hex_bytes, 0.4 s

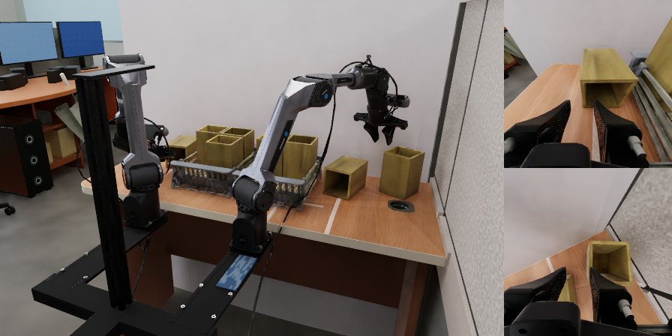R 409 349 1154, 33 90 28, 68 -3 -73, 38. L -321 456 1295, 23 48 84, 96 0 -26, 38. Camera 515, 0 36 93, 100 0 0

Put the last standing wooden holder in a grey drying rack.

8408A285880380D82C9EE8008008008008008009E9
